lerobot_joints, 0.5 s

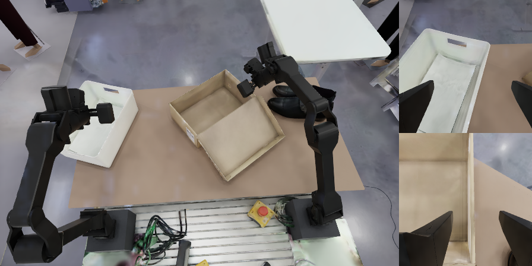R joints 17 132 128 -55 -8 -15, 536 -206 144, 43 28 -86, 56 -83 1, 50. L joints -1 69 73 -44 0 -1, 348 384 287, 77 -2 -64, -2 -100 1, 86. Camera -116 34 902, 49 -1 -87, -6 -100 -2
{"right_j1.pos": 16.9, "right_j2.pos": 132.5, "right_j3.pos": 127.8, "right_j4.pos": -55.1, "right_j5.pos": -8.0, "right_j6.pos": -15.3, "right_grip.pos": 58, "left_j1.pos": -1.1, "left_j2.pos": 69.1, "left_j3.pos": 73.2, "left_j4.pos": -44.2, "left_j5.pos": 0.3, "left_j6.pos": -0.6, "left_grip.pos": 100}

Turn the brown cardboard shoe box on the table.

{"right_j1.pos": 18.2, "right_j2.pos": 136.7, "right_j3.pos": 128.7, "right_j4.pos": -51.0, "right_j5.pos": -7.2, "right_j6.pos": -14.5, "right_grip.pos": 51, "left_j1.pos": -1.1, "left_j2.pos": 69.1, "left_j3.pos": 73.1, "left_j4.pos": -44.2, "left_j5.pos": 0.3, "left_j6.pos": -0.6, "left_grip.pos": 100}
